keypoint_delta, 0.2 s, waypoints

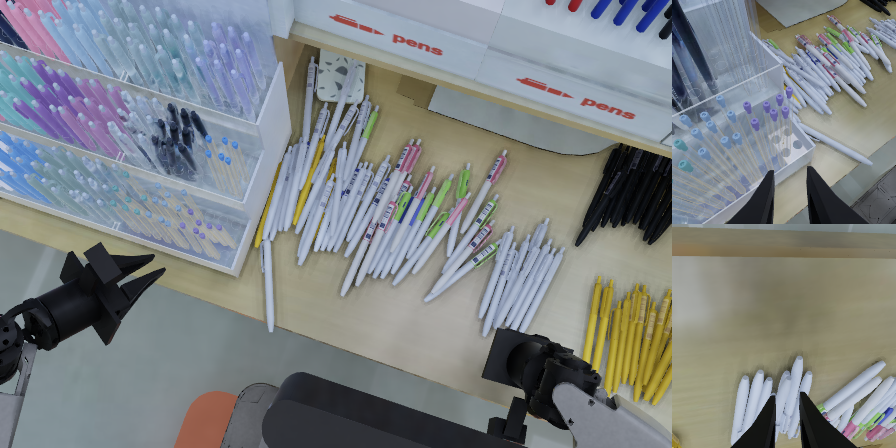R 228 1131 98, -12 95 30, -95 -20 25, 15. L -227 1012 185, 69 50 52, 59 1 -80, 20. Camera 1193, 0 97 23, 100 0 0

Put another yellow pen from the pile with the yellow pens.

R471497511487499506496498504 L499498501503500497497500504
